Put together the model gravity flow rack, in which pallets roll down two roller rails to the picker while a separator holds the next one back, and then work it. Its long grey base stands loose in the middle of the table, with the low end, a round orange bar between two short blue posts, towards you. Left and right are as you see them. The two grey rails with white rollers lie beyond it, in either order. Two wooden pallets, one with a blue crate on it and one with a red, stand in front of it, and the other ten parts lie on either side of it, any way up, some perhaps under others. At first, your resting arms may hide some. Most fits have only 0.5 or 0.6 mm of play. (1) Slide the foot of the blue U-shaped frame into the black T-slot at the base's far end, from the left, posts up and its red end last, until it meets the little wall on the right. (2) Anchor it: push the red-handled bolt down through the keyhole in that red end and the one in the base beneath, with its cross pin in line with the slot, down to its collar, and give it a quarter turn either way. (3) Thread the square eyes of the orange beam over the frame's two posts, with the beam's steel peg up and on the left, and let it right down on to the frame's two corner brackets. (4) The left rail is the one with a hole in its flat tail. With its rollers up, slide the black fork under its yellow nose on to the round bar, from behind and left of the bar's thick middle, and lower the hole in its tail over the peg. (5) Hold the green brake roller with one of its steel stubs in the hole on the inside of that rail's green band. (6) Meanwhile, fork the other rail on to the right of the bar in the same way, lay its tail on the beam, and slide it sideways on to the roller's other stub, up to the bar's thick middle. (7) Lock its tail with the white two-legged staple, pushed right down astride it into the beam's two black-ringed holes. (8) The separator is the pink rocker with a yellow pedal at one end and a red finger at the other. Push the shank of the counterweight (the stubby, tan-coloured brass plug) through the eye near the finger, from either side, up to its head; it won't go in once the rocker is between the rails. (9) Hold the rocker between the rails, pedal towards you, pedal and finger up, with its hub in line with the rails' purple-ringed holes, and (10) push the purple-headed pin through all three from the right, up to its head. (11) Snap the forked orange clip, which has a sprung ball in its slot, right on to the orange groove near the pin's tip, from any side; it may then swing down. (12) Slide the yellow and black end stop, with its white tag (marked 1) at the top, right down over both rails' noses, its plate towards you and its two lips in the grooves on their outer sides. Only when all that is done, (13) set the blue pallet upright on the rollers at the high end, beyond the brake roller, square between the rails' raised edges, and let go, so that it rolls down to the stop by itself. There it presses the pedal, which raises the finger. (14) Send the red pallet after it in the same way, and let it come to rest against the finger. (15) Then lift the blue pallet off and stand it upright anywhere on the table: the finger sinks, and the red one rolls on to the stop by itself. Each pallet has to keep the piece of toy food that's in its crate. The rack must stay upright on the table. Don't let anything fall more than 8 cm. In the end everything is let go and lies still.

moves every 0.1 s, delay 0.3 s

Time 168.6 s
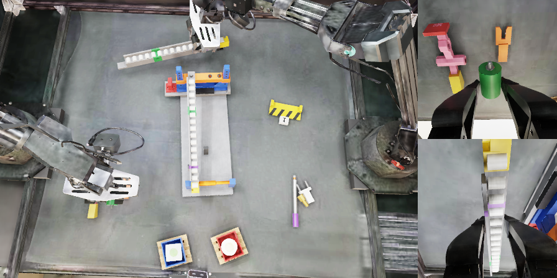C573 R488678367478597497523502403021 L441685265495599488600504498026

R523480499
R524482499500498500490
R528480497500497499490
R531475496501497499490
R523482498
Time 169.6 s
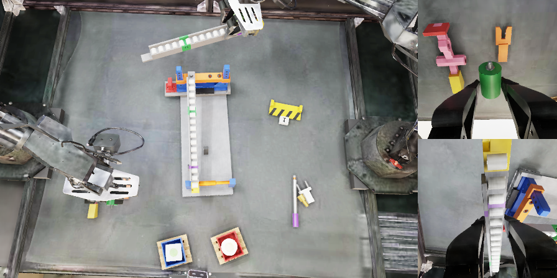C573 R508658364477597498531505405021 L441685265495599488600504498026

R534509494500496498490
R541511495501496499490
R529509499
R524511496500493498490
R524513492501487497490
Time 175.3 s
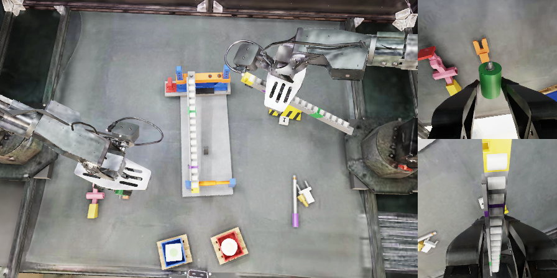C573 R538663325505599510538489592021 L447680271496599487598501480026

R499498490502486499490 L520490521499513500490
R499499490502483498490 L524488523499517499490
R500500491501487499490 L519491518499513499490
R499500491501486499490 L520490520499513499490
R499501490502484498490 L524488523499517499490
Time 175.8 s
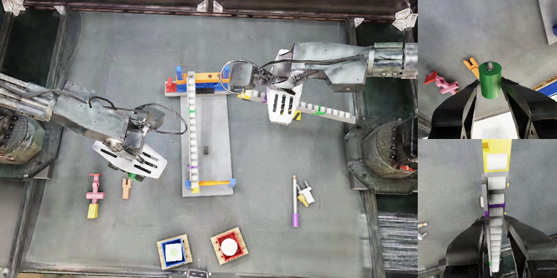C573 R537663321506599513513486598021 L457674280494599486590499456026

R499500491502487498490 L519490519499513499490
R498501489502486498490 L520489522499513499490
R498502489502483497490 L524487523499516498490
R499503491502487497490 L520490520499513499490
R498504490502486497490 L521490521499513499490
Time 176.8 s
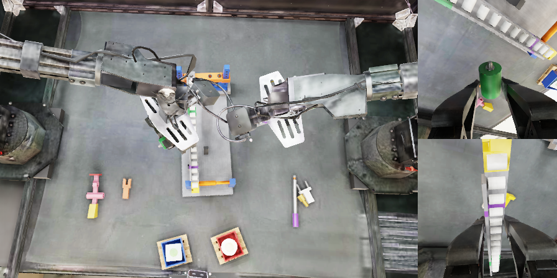C573 R535665311505598520465483592021 L474664296491598485559493420026

R495504484503479495490 L531496532498521498490
R495503484503479496490 L531498532498521497490
R494502484503478496490 L531500531498521497490
R493502485503479496490 L527511528499519497490
R493502486502481496490 L524521525499516497490
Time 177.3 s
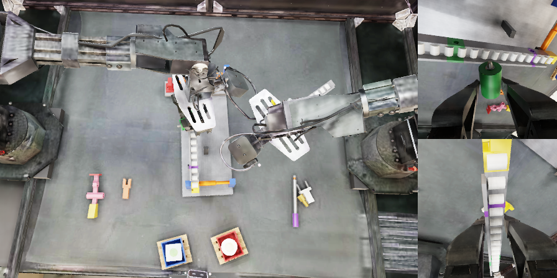C573 R534667305505597525439484577021 L486663307488598485532489406026

R493500489502486498490 L518519518499511498490
R491499488502485498490 L512522512499507498490
R491500486502482497490 L508525507500504498490
R492499489502487498490 L506518505
R492499489502487498490 L502510503
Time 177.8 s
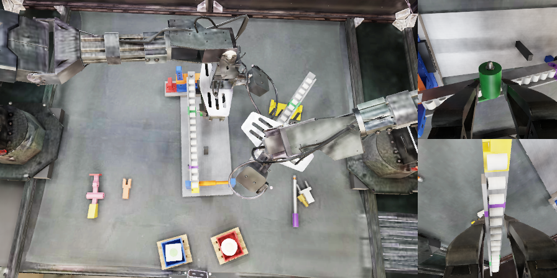C573 R532669299504596529418487555021 L496670316487598485507486401026

R491499487502484497490 L499503502
R490499484503480496490 L499501502
R490499483503480497490 L499500502
R492499488502486498490
R493499490502489499490
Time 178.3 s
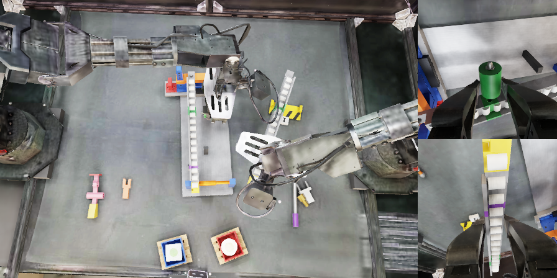C573 R530670294502594533406491532021 L498676317488598486505486401026

R493498492502490499490
R493498491502490499490
R493498492501491499490
R494498492501491499490
R494498492501491499490
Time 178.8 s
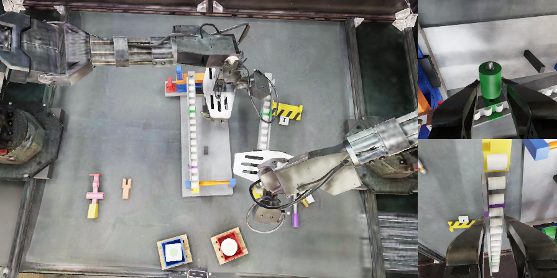C573 R528671289500593536401495512021 L497676318488598485505486401026

R494497493501492499490
R495497495501495500490
R495497498
R496496499
R496496499
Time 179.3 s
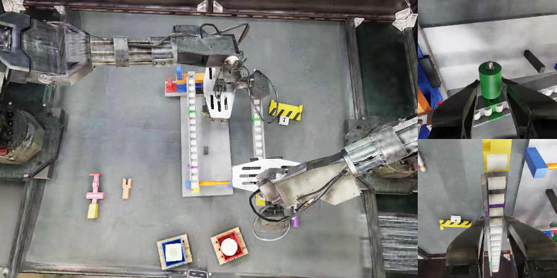C573 R526672286498593538400499497021 L497676318488598485505486401026

R497496499
R497496499
R498497499
R499498499
hold
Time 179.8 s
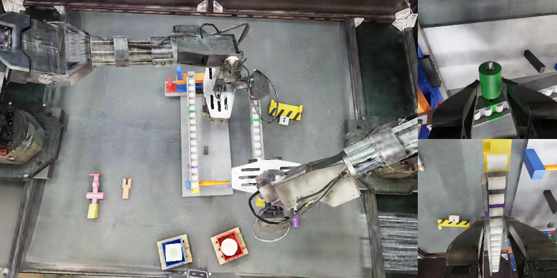C573 R526671286498592538400499496021 L497676318488598485505486401026

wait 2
L498499500
L495499499
L496499500
L498500500
hold
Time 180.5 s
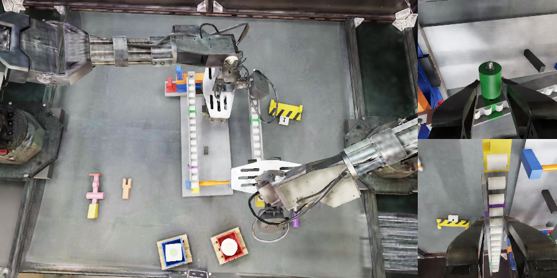C573 R525671285497592538400499495021 L497676318488598485505486401026

hold
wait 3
L498500500
L496500500
L494499500
L495499501
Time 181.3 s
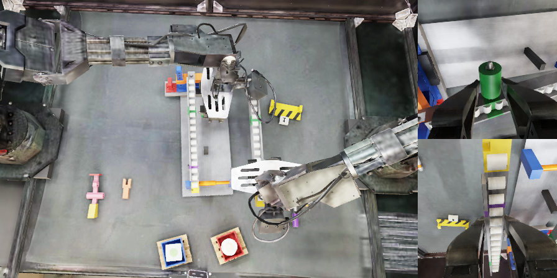C573 R525671285497592538400499495021 L496676318488598485505486401026

L494500501
L493500501
L495500501
L498500500
hold
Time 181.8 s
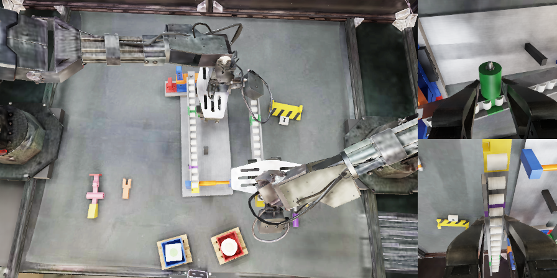C573 R525671285497592538400499495021 L494676318488598485505486401026

hold
R489500500
R478501499
R473504500
R475506502
R479506503
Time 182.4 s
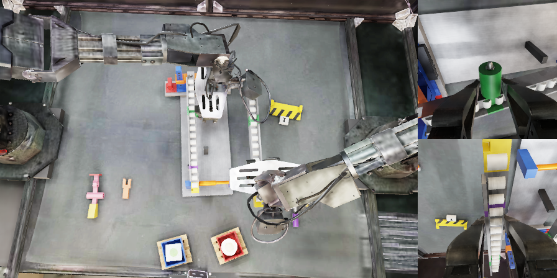C573 R523670285496593538400497495021 L493676318488598486504486401026

R486506503
R488506503
R489505503
R490505503
R491505503
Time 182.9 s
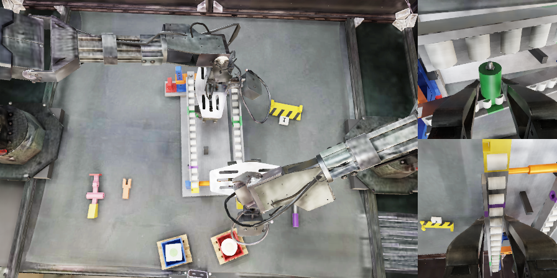C573 R514670284495593538400497495021 L493676318488598486504486401026

R491506503
R491505503
R493505503
R496505503
R498505503
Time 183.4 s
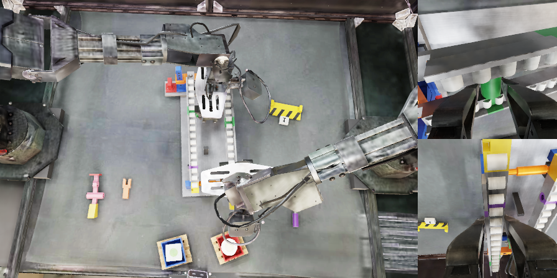C573 R510671284495593538400497495021 L493676318488598485504486401026

R499504504
R499504504
R499504504
R499504503
R499502501
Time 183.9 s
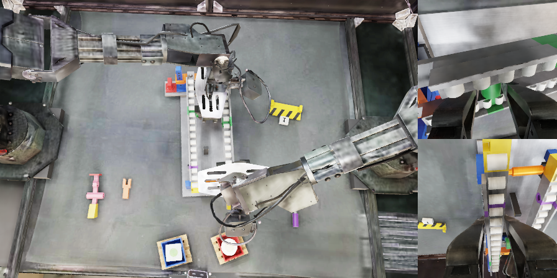C573 R509671284496592538400497495021 L493676318488598485504486401026

hold
hold
hold
R498501507
R495502514500499499490
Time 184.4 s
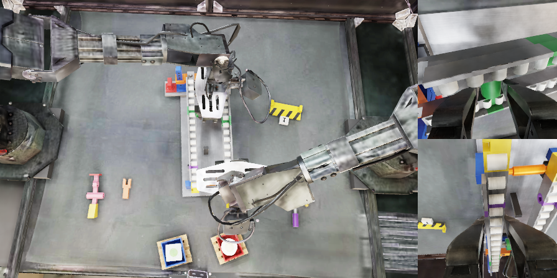C573 R508672285497592538400498495021 L493676318488598485505486401026

R494502521
R494502524
R496501523
R498501521
R500501516
R502504513501499500490
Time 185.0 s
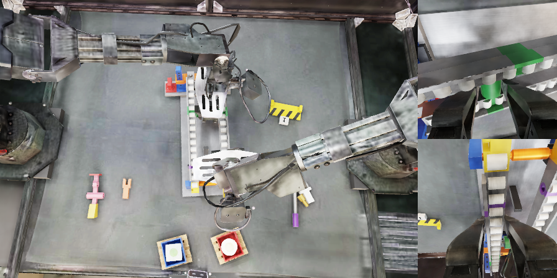C573 R506672291497593538400499494021 L493676318488598485505486401026

R503505511
R503505509
R503506506
R504507504
R504510502
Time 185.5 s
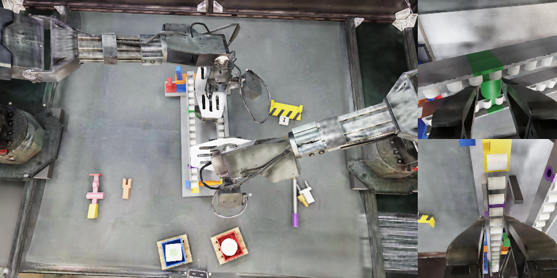C573 R505673297497592538400499494021 L493676318488598485505486401026

R505511503
R504510502
R505509501
R505508502
R505508501
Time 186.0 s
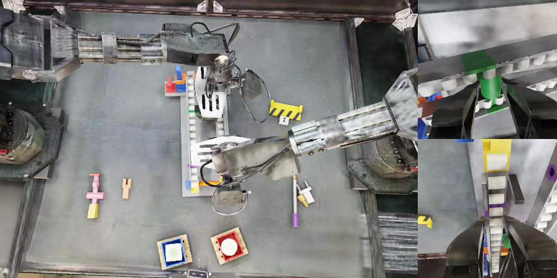C573 R505675298495592538400498493021 L493676318488598485505486401026

R504507501
R504507502
R504506501
R502502501
hold
hold
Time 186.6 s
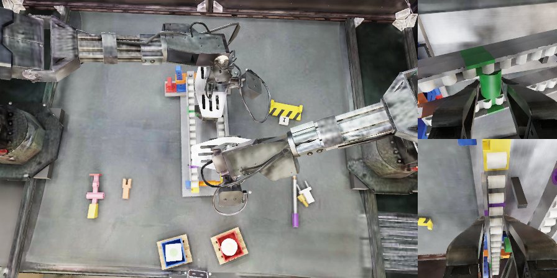C573 R505676299496592538400499493021 L493676318488598485505486401026

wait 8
R500502501
R500504500
R501506502499500499490
R501508501
R501507501
R501506501
R501505500
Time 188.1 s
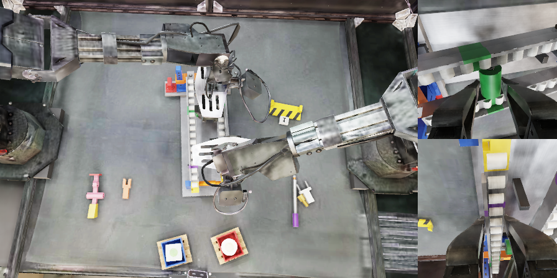C573 R506678299496593538400499493021 L493676318488598485505486401026

R501505500
R502506497
R502505493
R501505490
R502505488
R502506487499500499490
R502506484
R503506482
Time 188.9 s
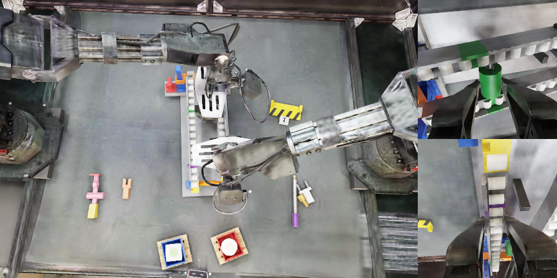C573 R506678299496592538400499494021 L493676318488598485505486401026

R503507481
R503506482
R502506484
R502506485
R502506486
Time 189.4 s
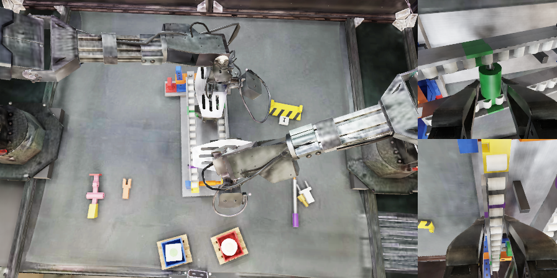C573 R506678298497592539400499494021 L493676318488598485505486401026

R502506486
R502506486
R502506486
R502506486
R502506486
R502506486
R502506486
R502506486
R502506486
R502506486
R501503490499500499490
R501501494501500500490
R501501494
R501500497
R501498500502500500490
R500497502
R500497502
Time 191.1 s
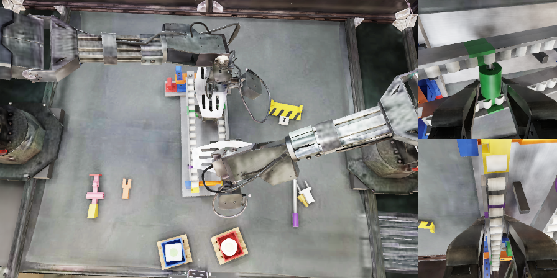C573 R506678297497592539400499495020 L493676318488598485505486401026

R500496503
R501495504
R500495504
R500496504
R500496504
R500496504
R500495503
R500496503
R500496502
R500497500
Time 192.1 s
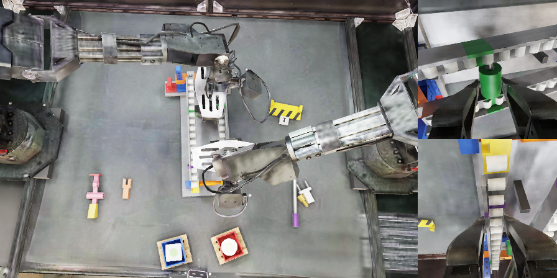C573 R506678298497592540400499495020 L493676318488598485505486401026

R499497499
R499497499
R499497499
R499498499
R500499498
hold
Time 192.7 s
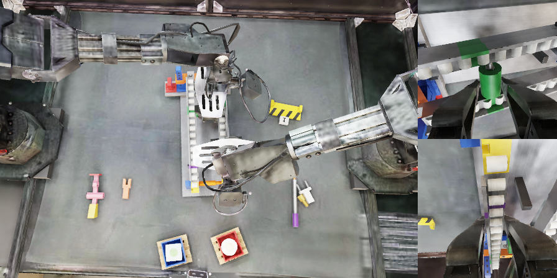C573 R506677299497591541400499495020 L493676318488598485505486401026

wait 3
R500503499
R499505500501499500490
R500507501
R500508501502500500490
R500507500
R500507499
R501507499
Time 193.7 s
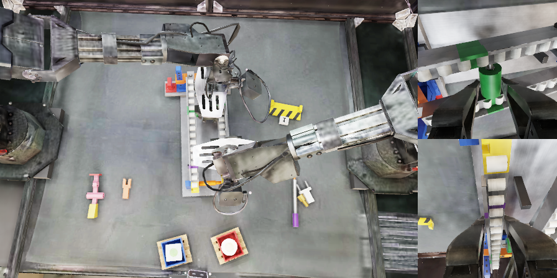C573 R506677299496591541400498494020 L493676318488598485505486401026

R501507499
R501508495
R502508492
R502508489
R502508487
R501507489
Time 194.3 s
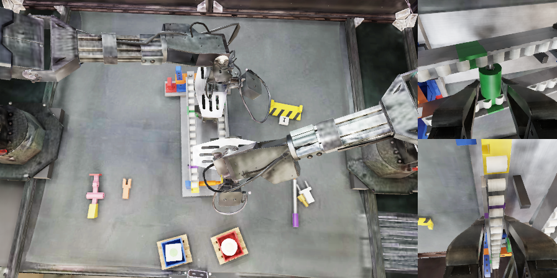C573 R506677300495591542400497495020 L493676318488598485505486401026

R501506489
R501507489
R500507488
R500506490
R499506492
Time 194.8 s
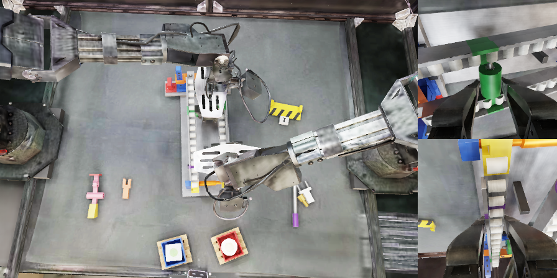C573 R506678297496590543400498495020 L493676318488598485505486401026

R499505493
R498505494
R499506494
R499506494
R499505494
R500505496
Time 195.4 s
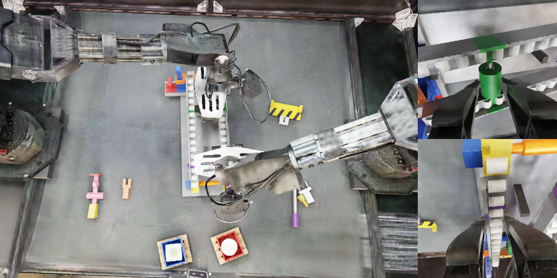C573 R507678295496590543400498495020 L493676318488598485505486401026

R500505496
R500505496
R501505496
R500505497
R500505496
R501505496
R500505497
R500505497
R500505497
R501505497
R500505497
R501505497
R500505497
R501505497
R500505497
R499504497
R496503498
R495503498499501500490
R494502499
R493502500
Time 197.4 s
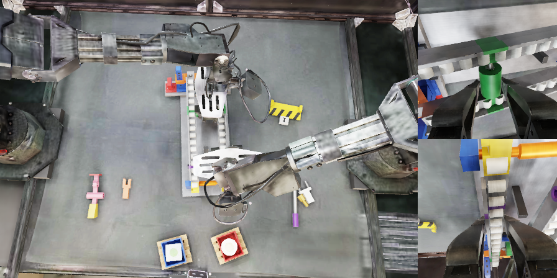C573 R506678295496590543400498495020 L493676318488598485505486401026

R493501501500501500490
R493501501
R493500502500501501490
R494500502
R495500501
